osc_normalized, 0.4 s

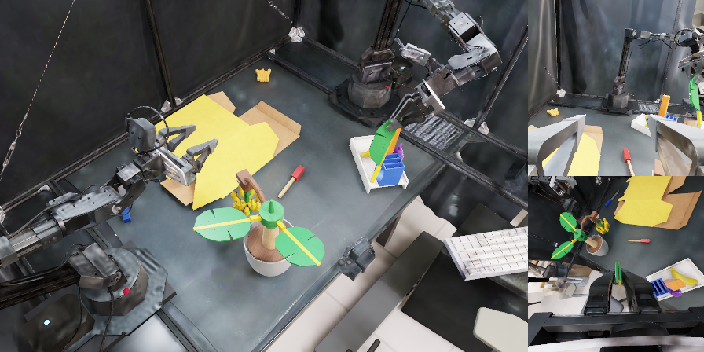R -242 -142 291, 43 63 -65, 45 -77 -45, 8. L 12 176 305, 4 -100 1, -99 -3 10, 63. Camera -510 512 918, 45 -44 -78, -71 -71 0

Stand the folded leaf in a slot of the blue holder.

[-0.025, -0.218, -0.015, -0.325, -0.113, 0.294, 1.00, 0.000, 0.000, 0.000, 0.000, 0.000, 0.000, -1.00]
